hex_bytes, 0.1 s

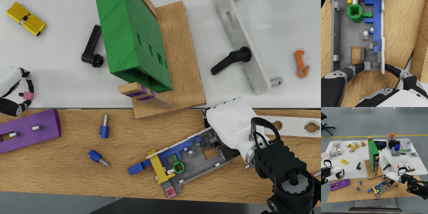R -71 835 12, -39 90 -18, -43 -1 90, 31, tips -3 110 204, -4 161 211, -13 120 143, -34 125 144, -52 130 146. L -482 837 101, 22 95 -21, 16 18 97, 18, tips 11 116 205, 12 155 209, 20 119 144, 41 125 145, 59 131 146. Camera 859, -21 97 8, 98 21 0

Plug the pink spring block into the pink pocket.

800800800800800800FFF8008008008008008008008008008008008008008008007697BF7E481181D872FFF800800800800800800800800800800800800800800800
